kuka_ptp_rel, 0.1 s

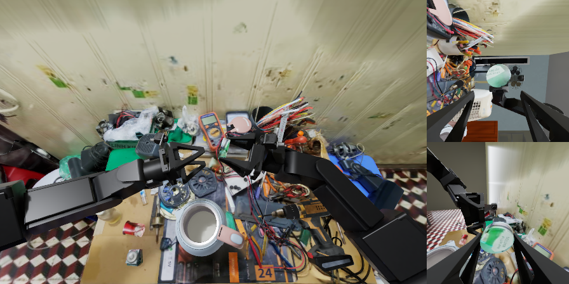R joints -4 26 29 -100 -23 43 0, 427 -9 334, 29 96 0, 96 -29 3, 55. L joints 24 -50 -76 103 128 -25 -12, 404 58 330, 30 -95 0, -2 -1 100, 82. Torso joints 40. Base. Camera 219 27 730, 50 0 -86, -1 -100 0

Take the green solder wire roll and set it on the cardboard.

R: PTP_REL {A1 0.00, A2 -0.19, A3 0.11, A4 0.21, A5 0.00, A6 0.00, A7 0.00}
R: GRIP(15.2)
L: PTP_REL {A1 -0.36, A2 0.03, A3 0.28, A4 0.00, A5 0.00, A6 0.00, A7 0.00}
L: GRIP(82.8)
